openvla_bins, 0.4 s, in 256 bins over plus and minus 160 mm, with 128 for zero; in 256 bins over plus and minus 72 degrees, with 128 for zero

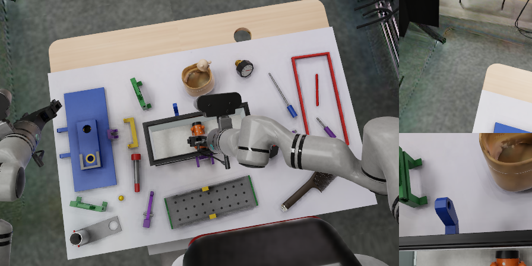R 2 14 970, -30 -2 95, 95 -14 29, 29. L -358 -48 846, -18 -37 91, 90 -43 0, 64. Camera 984, 0 -18 -98

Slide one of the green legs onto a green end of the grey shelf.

141 129 85 128 128 128 112 166 207 126 100 159 83 78
